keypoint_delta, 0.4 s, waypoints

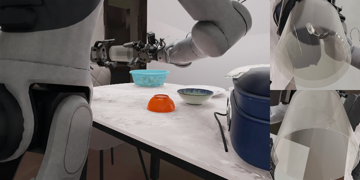R -38 7 910, -93 0 36, 18 87 46, 79. L -89 3 931, 99 -4 -16, -6 -99 -16, 100. Camera 222, 0 18 98, 100 0 0

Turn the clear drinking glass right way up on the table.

R503498502504529511495480486 L461502507500496499500505501
